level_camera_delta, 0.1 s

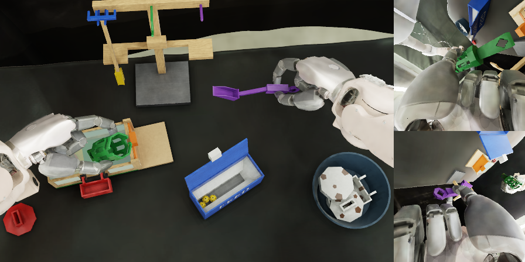R 167 906 400, -60 80 4, -3 3 -100, 10, tips -40 -88 195, -39 -105 194, -22 -78 97, -3 -80 91, 16 -86 80. L -160 815 239, 81 58 -10, 12 0 99, 41, tips -47 72 197, -46 125 198, -25 79 98, -3 80 94, 15 86 83. Camera 1055, 0 95 32, 100 0 0

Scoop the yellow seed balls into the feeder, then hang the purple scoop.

R494457463502485482490i500500500 L500500500500500500482t500500500i500500500
